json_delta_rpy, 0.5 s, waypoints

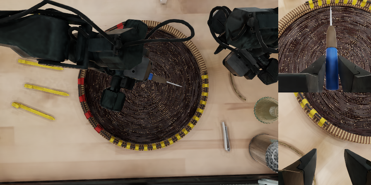R -52 -204 95, -18 31 -93, 71 70 10, 34. L -88 -20 96, -21 -60 -77, -94 33 0, 14. Camera -127 -4 701, 0 -1 -100, -2 -100 1

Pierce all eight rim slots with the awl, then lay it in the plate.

{"right": {"position": {"x": -10.9, "y": -26.9, "z": 11.8}, "rotation": {"roll": 1.9, "pitch": 6.8, "yaw": -39.4}, "grip": 0.42}, "left": {"position": {"x": -31.7, "y": -29.9, "z": -67.0}, "rotation": {"roll": 0.3, "pitch": 0.1, "yaw": 6.0}, "grip": 0.00}}
